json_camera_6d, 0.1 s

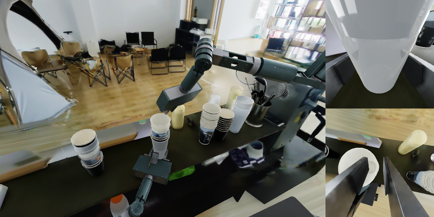R 26 6 659, -30 46 84, 83 -31 47, 23. L -14 212 775, 28 -49 83, 96 17 -22, 62. Base. Head -20 35. Camera 654, 1 -82 -57
{"right": {"position": [0.026, 0.006, 0.659], "rotation": [-0.478, -0.830, 0.285, 0.825, -0.314, 0.469], "gripper": 0.023}, "left": {"position": [-0.014, 0.212, 0.775], "rotation": [0.030, -0.856, -0.516, 0.961, 0.167, -0.221], "gripper": 0.062}, "base": [0.000, 0.000, 0.000], "head": [-0.351, 0.617]}

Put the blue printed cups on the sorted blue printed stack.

{"right": {"position": [0.023, 0.008, 0.658], "rotation": [-0.485, -0.828, 0.283, 0.821, -0.319, 0.474], "gripper": 0.023}, "left": {"position": [-0.014, 0.212, 0.775], "rotation": [0.030, -0.856, -0.516, 0.960, 0.168, -0.223], "gripper": 0.059}, "base": [0.000, 0.000, 0.000], "head": [-0.349, 0.614]}
